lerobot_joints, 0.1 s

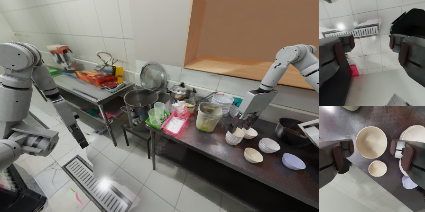R joints -19 52 -131 70 -120 117 3, 534 -523 143, 1 0 -100, 22 -98 0, 101. L joints -149 -73 112 -107 -69 148 -22, 443 440 151, -7 -3 -100, -66 -75 7, 102. Torso joints 265. Base. Camera 56 2 673, 81 -1 -59, -1 -100 1
{"right_j1.pos": -18.8, "right_j2.pos": 52.4, "right_j3.pos": -130.9, "right_j4.pos": 69.6, "right_j5.pos": -120.0, "right_j6.pos": 116.9, "right_j7.pos": 3.4, "right_grip.pos": 100, "left_j1.pos": -148.6, "left_j2.pos": -72.7, "left_j3.pos": 112.4, "left_j4.pos": -106.8, "left_j5.pos": -69.0, "left_j6.pos": 148.0, "left_j7.pos": -21.5, "left_grip.pos": 100, "t1.pos": 265.0, "forward.pos": 0.0, "left.pos": 0.0, "turn_left.pos": 0.0}

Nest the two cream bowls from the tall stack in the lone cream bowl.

{"right_j1.pos": -19.2, "right_j2.pos": 52.4, "right_j3.pos": -130.9, "right_j4.pos": 69.8, "right_j5.pos": -120.0, "right_j6.pos": 116.8, "right_j7.pos": 3.4, "right_grip.pos": 100, "left_j1.pos": -148.6, "left_j2.pos": -72.7, "left_j3.pos": 112.4, "left_j4.pos": -106.8, "left_j5.pos": -69.0, "left_j6.pos": 148.0, "left_j7.pos": -21.5, "left_grip.pos": 100, "t1.pos": 265.0, "forward.pos": 0.0, "left.pos": 0.0, "turn_left.pos": 0.0}
